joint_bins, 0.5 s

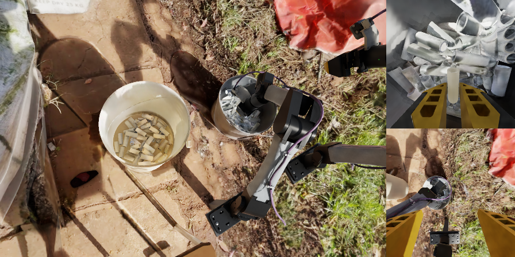R joints -12 77 98 -83 -5 -10, 276 -223 509, 47 0 -88, -1 -100 0, 93. L joints -43 143 88 -29 -1 -57, 323 -125 75, 8 -5 -100, 23 -97 7, 16. Camera 211 459 988, 13 -33 -93, -47 -85 24

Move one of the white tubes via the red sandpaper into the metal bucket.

128 128 128 128 128 128 255 128 129 129 127 128 129 94
